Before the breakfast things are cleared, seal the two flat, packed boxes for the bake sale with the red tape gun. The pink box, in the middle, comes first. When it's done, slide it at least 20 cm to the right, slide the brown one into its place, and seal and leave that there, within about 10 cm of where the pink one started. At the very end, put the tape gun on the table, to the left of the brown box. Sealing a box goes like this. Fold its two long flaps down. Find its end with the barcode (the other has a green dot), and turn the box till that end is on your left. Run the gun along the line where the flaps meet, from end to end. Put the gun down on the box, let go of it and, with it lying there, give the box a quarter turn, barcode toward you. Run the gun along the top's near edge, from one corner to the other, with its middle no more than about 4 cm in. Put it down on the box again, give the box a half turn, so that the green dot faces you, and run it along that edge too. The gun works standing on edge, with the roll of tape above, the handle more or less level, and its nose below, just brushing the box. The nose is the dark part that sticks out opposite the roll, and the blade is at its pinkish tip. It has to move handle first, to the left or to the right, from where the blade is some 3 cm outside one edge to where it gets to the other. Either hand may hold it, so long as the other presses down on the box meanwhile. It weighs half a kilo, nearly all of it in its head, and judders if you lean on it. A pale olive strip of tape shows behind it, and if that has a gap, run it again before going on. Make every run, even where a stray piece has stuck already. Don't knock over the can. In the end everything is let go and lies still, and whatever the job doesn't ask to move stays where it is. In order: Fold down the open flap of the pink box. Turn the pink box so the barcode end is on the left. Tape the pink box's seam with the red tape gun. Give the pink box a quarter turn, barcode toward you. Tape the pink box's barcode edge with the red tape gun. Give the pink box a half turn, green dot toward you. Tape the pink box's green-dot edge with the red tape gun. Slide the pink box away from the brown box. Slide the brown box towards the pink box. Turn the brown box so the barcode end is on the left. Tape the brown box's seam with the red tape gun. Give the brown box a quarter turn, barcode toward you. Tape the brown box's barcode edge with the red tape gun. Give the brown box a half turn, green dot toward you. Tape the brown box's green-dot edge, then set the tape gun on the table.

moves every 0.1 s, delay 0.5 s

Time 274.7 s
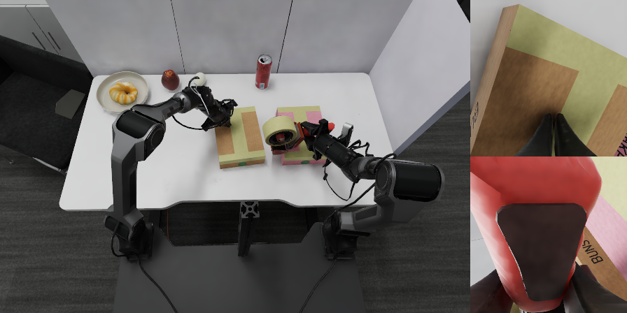C563 R554695380451535580507593463031 L494717398539591515577459549000

R473478502511490490490 L498488494497501501500
R472479502511490489490 L497481495
R468478502512489487490 L497473497
R463477501514488485490 L489469498502503501500
R461476501515487484490 L483465500505505501500
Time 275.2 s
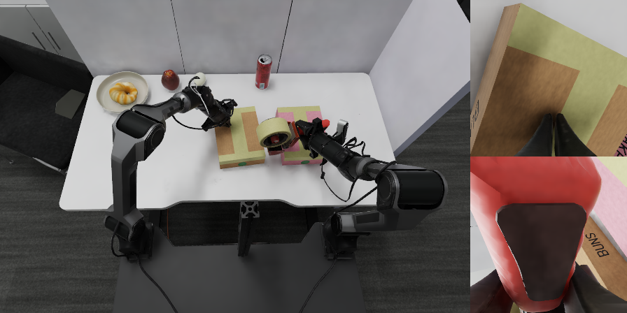C563 R548690379447533578516594470031 L494717397538591514577460550000

R462478500515487483490 L476463503508506501500
R462479500515487483490 L472465503509506500500
R462480500515487483490 L470469502509506501500
R462481500515487483490 L470471501509507501500
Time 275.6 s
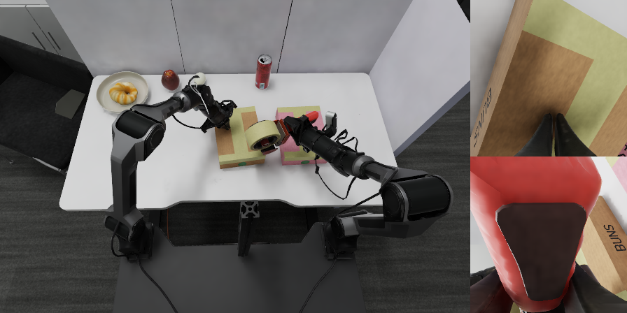C563 R538685378441532574531594484031 L492717394536593508579465551000

R462483500514488482490 L470471500509507501500
R462487500514488482490 L469472499510507501500
R462489500514488481490 L470472498510507501500
R462489500514488481490 L470473498510507501500
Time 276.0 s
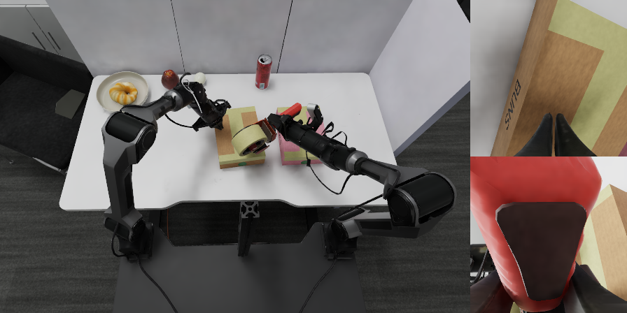C563 R526680378436533569549587504031 L486712391534594507583466545000

R462489500514487481490 L470473498510507501514
R463490500514487482490 L470474498510507501505
R463490500515487482490 L470474498510507501500
R463491499516487481490 L470474498511507501500
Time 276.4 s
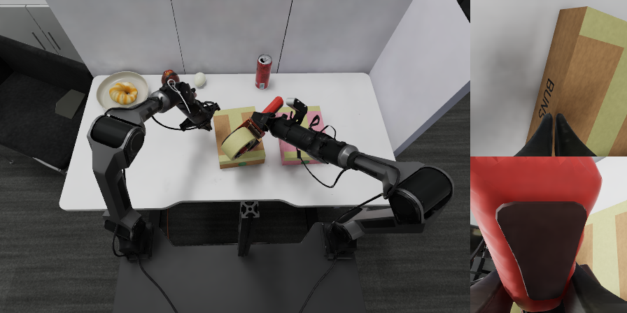C563 R514676377432536564562574525031 L476709388532594508587467537000

R463492498517486481490 L471473498511507502510
R464493498516487481490 L471473498511506502510
R465493497516486482490 L471473498511506502509
R465493497517486482490 L469474497511506503505
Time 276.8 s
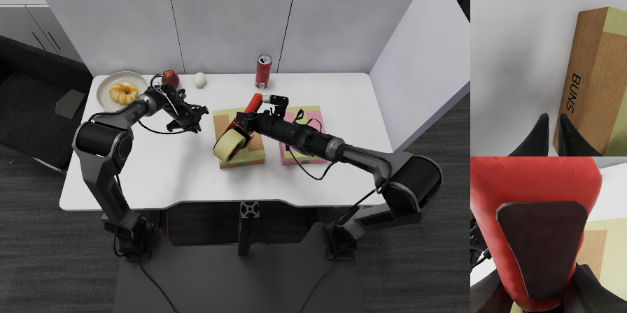C563 R502674377431541560570558542031 L467707385531595510590468528003

R466493497518486482490 L469475497511506503508
R466493496519485482490 L469475497511506503506
R467494496520484482490 L469475497511506503507
R468495495520484482490 L469475497511506504505
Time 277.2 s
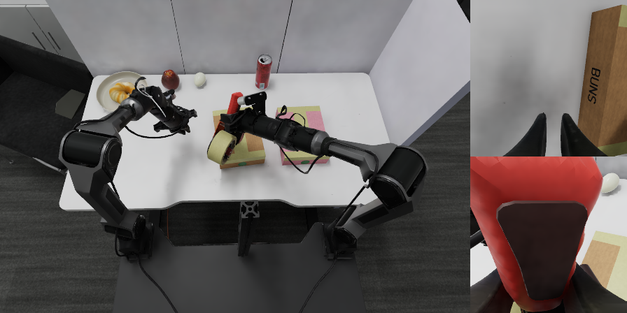C563 R491673376431546555572536560031 L457704382529595513593468520010

R469495495520483482490 L470475497512506504508
R470496495520483483490 L470475496512506504506
R471496495519483484490 L470476495511506504508
R471496495520483484490 L470476494511505504506
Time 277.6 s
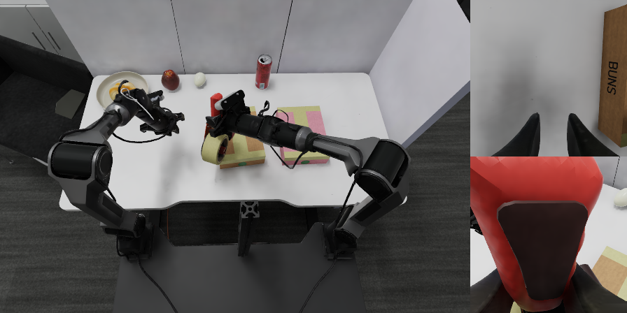C563 R480673375431550552566516573031 L448701379528595517595470512020

R471497495520482484490 L471476494511505504509
R471498494520482484490 L471476494511505505507
R473500494521482484490 L471476494511505505509
R474501494520482484490 L471476493511505506506
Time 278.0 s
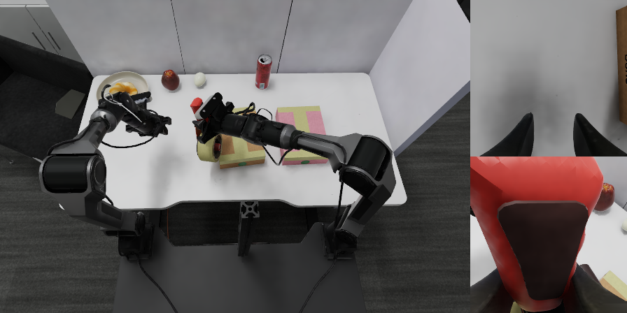C563 R471674373431553548553492584031 L438698376525594522597474503031

R475503495521482483490 L471476493511505506509
R476503496521481483490 L472477493512505506507
R477505496520481483490 L472477493511505506509
R478506497520481482490 L472477493511505507506
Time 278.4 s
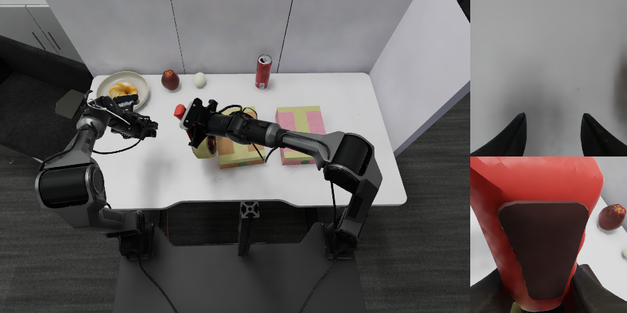C563 R462676372430556545535473589031 L428695373522594526598478495043

R479509497520482482490 L473477493511504507500
R481510498520482481490 L474477493511504507500
R483512499520481481490 L477478494510503507500
R486513500520481480490 L479478495509503507500
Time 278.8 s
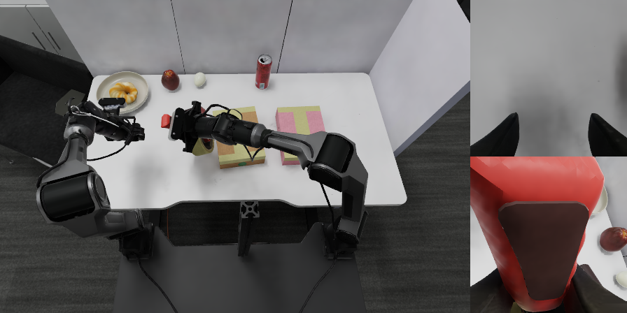C563 R454680371432560542514455588031 L419692369519593531598484489055

R488515502520481479490 L482479495509502507500
R490516502519482478490 L483480496508502506500
R492518502519482477490 L486481497508502506500
R495518503519481477490 L488482498507502505500
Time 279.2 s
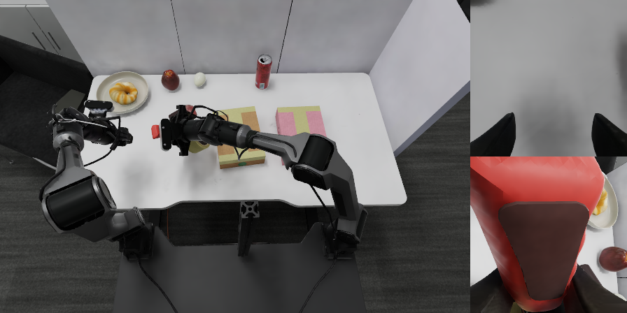C563 R447687370435566538491443582031 L410690366515592536598491483059

R498519505518482477490 L492482500507501504500
R500520507518482476490 L495483501506500503500
R503520508518482475490 L498484502505499503500
R505521508517483475490 L498484502505499503500
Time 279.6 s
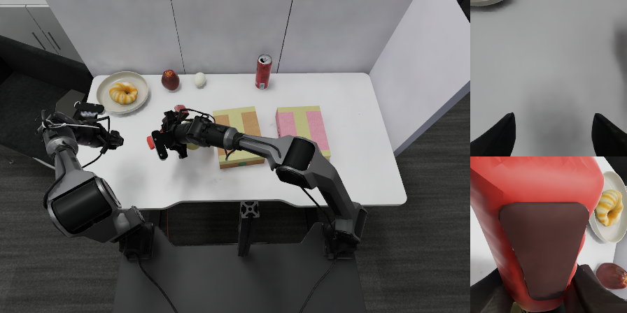C563 R442695370442573537468438571031 L405688363512591540598496480059

R508521508516483474490 L498484502505499503500
R511521509516484474490 L498485502505499503500
R513519509515485475490 L498487502504500502500
R513515509513486477490 L498491502503500501500
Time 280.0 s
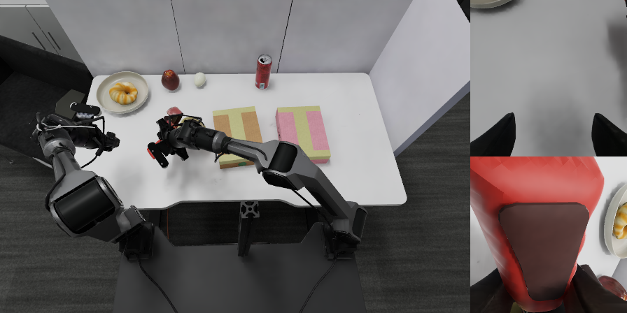C563 R441705371452579537445440558031 L403687362511590541598498478059

R513510508512488480490 L499494502
R511502507510490484490 L499497501
R508499506509492488490
R507497505508494491490
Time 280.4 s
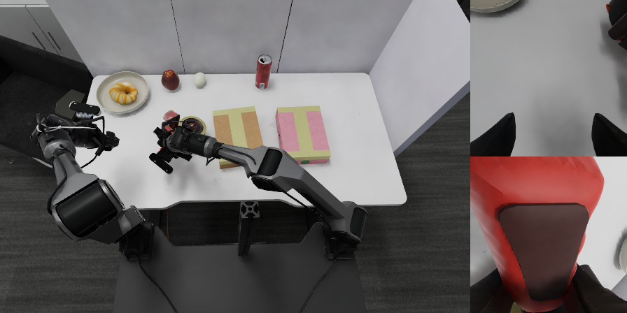C563 R442716372464585539425449543031 L403685362510590543598500478059

R506497505508494492490
R506498505507495492490
R505499505507495493490
R505499505507495493490
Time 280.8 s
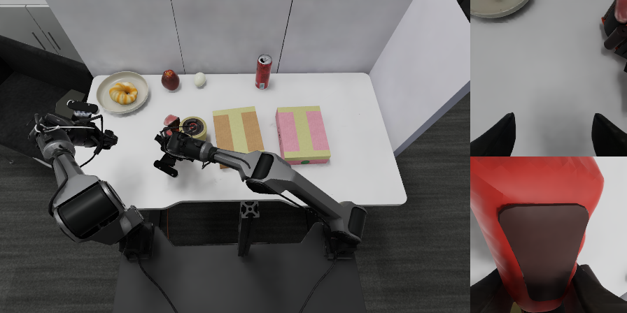C563 R444724373474588540415459534031 L402684363509589545598501479059

R505497505507495493490
R504494505507495494490
R504491505507495495490
R503490505507495495490
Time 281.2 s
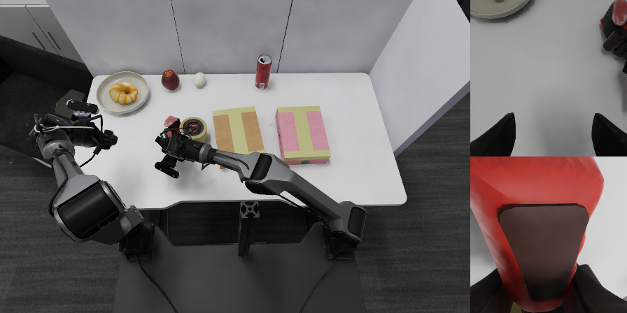C563 R445726373475588541414461533031 L402683363509589545598501478059

R503490504507495495490
R503489505506495495490
R503489505506495495490
R503490504506495495490
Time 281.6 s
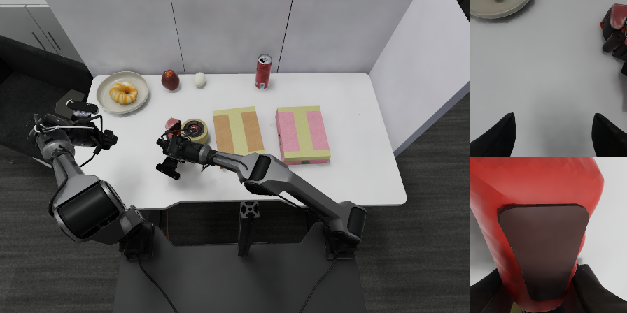C563 R445729374477588541413462532031 L402683363509589545598501478059

R503492503504497496490
R503494501502499498490
R502495500
R501497500
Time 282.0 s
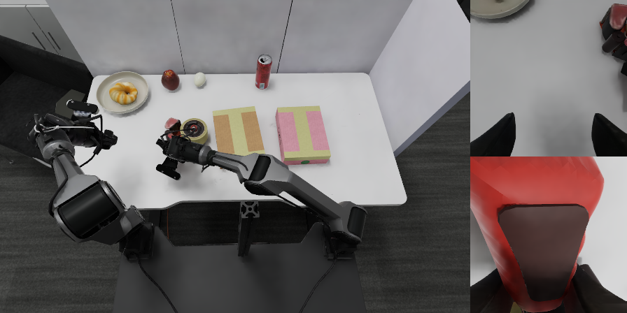C563 R445728374477588542412463530031 L402683363509589545598501478059

hold
hold
hold
hold
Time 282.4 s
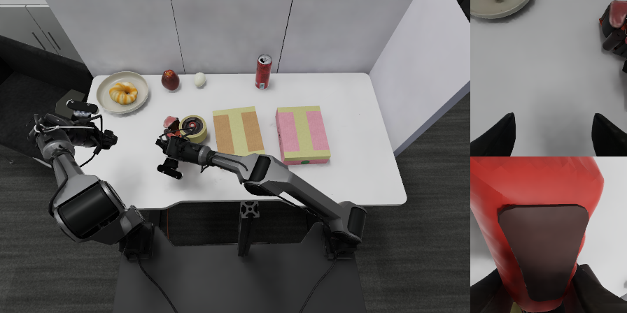C563 R446727375478587545410465525031 L402683363509589545598501478059

hold
hold
hold
R500508500
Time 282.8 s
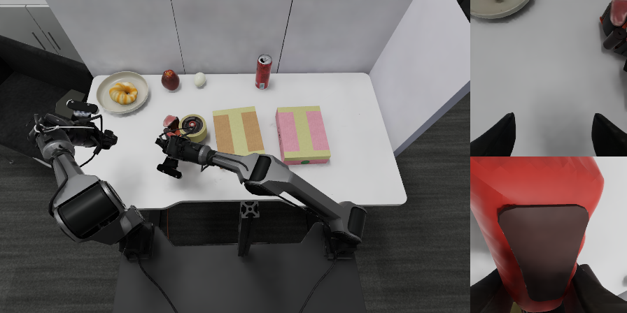C563 R446726375478587545410464525031 L402683363509589545598501478059

R501517499
R500520499
R497519500
R496511500
R497507500
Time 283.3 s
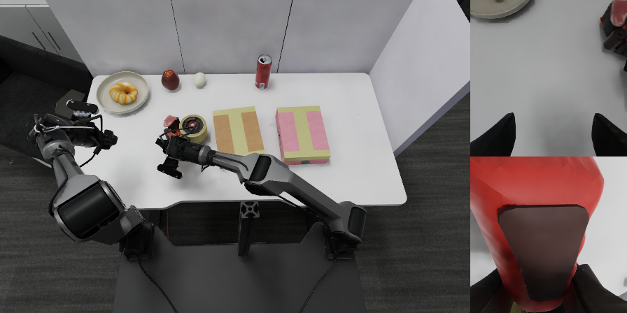C563 R446726375479587545410465526031 L402683363509589545598501478059

R498506500499500500522
R498507500499500500522
R499507500499499500517
R503515497
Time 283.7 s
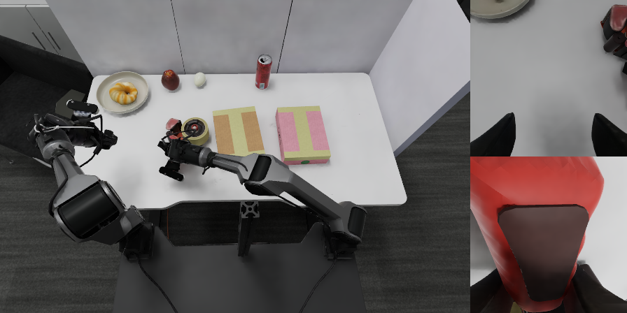C563 R447730374479587545410465527031 L402683363509589545598501478059

R504518496497500498500
R503518496497501498500
R503517497497501498500
R505507493497501498500
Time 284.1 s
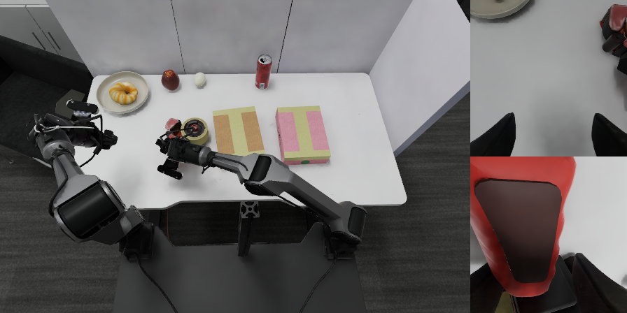C563 R445727375477585547411462525051 L402683363509589545598501478059

R506496489
R510480483
R512465479
R515454476
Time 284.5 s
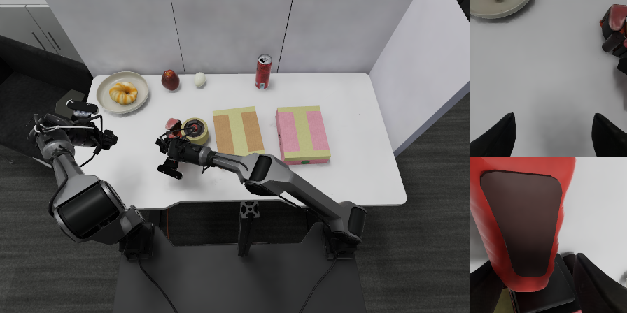C563 R445727375476585547411462524052 L402683363509589545598501478059

R520451475
R522457476498502498500
R523464479498502498500
R517482486498502497500
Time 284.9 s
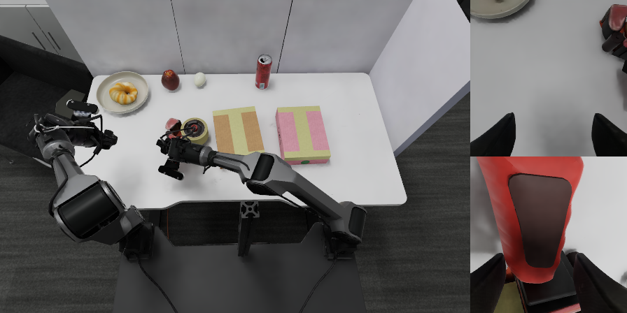C563 R447724373477586546410463524052 L402683363509589545598501478059

R511496492498502497500
R508505495498502497500
R507508496498502497500
R506506496498502497500
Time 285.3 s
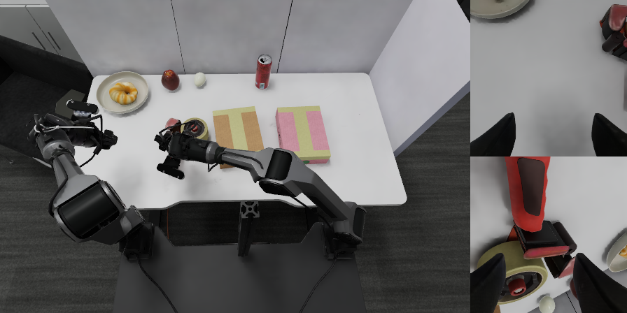C563 R451705366475585546411461523052 L402683363509589545598501478059

R505504496498502498500
R504503497
R502503498
R501502498
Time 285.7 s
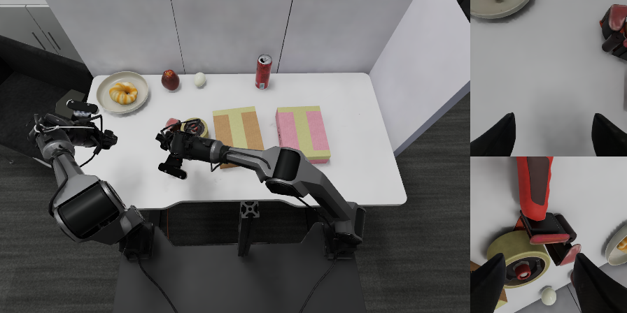C563 R453701364475585546411462523052 L402683363509589545598501478059

R501502499
R500501499
hold
hold
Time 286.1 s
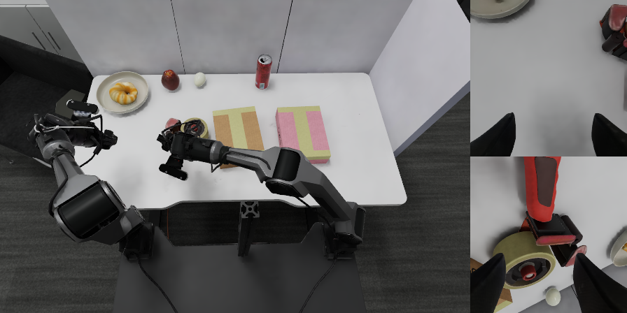C563 R454702364477586546410463525052 L402683363509589545598501478059

hold
hold
hold
hold
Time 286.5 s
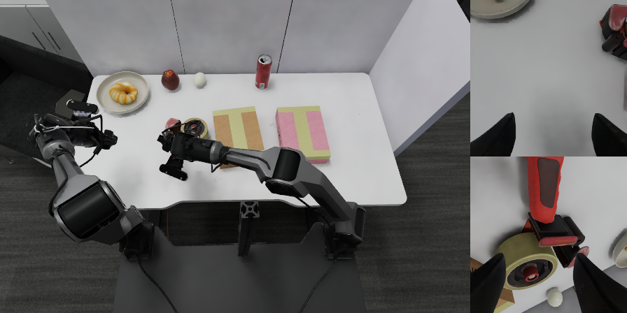C563 R454702363478586545410464525052 L402683363509589545598501478059

hold
hold
hold
hold
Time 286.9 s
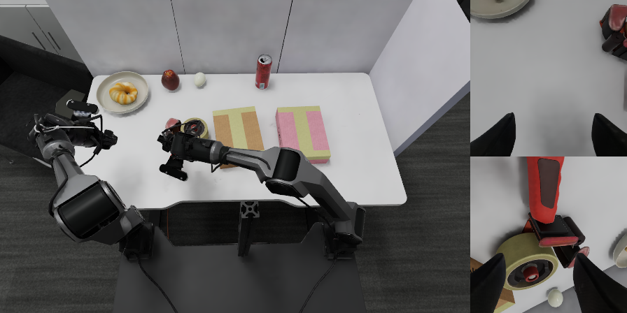C563 R454702363478586545410464525052 L402683363509589545598501478059

hold
hold
hold
hold
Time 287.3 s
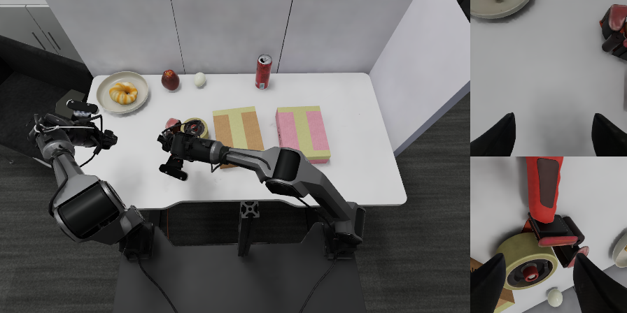C563 R454702363478586545410464525052 L402683363509589545598501478059

done
